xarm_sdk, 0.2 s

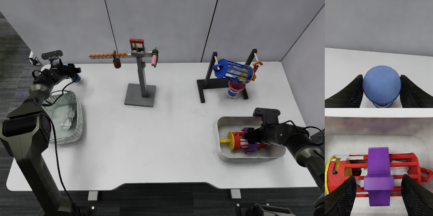R 273 -331 105, 36 2 -93, 3 -100 -1, 52. L 590 419 105, 75 6 -66, 9 -100 2, 41. Camera -1 11 857, 46 0 -89, -1 -100 0
right.set_servo_cartesian([273.3, -330.7, 105.4, -179.5, -21.3, 1.8])
right.set_gripper_position(445)
left.set_servo_cartesian([590.2, 418.8, 104.7, 178.7, -48.9, 6.0])
left.set_gripper_position(350)

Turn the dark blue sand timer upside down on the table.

right.set_servo_cartesian([269.0, -327.7, 135.8, -178.5, -21.7, 1.3])
right.set_gripper_position(457)
left.set_servo_cartesian([570.2, 393.3, 125.9, 170.1, -49.4, 18.6])
left.set_gripper_position(0)
